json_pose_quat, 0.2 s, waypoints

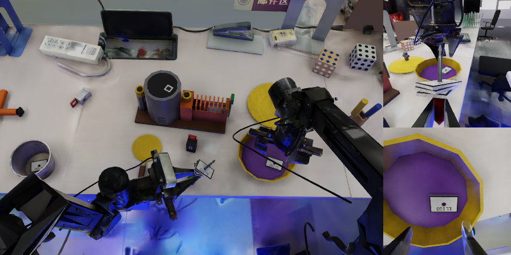R 313 -220 83, -1 1 -100, -34 -94 0, 56. L 252 -13 120, 30 -95 -5, -95 -30 -1, 14. Camera -11 8 840, 47 -2 -88, -2 -100 1
{"right": {"position": [0.313, -0.220, 0.083], "rotation": [0.003, -0.985, 0.174, 0.006], "gripper": 0.056}, "left": {"position": [0.252, -0.013, 0.120], "rotation": [0.405, 0.582, -0.432, 0.557], "gripper": 0.014}}

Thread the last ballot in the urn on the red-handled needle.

{"right": {"position": [0.313, -0.223, 0.082], "rotation": [-0.004, -0.985, 0.173, 0.004], "gripper": 0.057}, "left": {"position": [0.251, -0.012, 0.120], "gripper": 0.000}}
